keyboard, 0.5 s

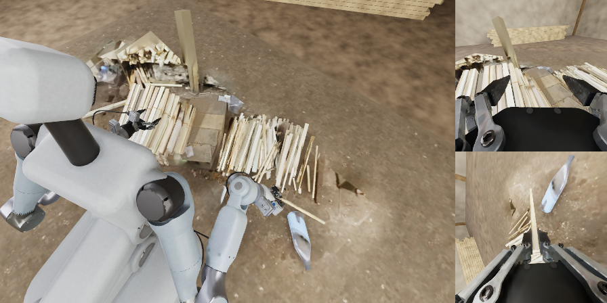R 227 941 323, 59 78 18, -64 60 -49, 12. L -383 894 759, 51 25 82, 85 2 -53, 101. Camera 1290, 0 86 51, 100 0 0

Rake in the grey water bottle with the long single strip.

R> a34 f7 w62 k2 q11 l5 x12
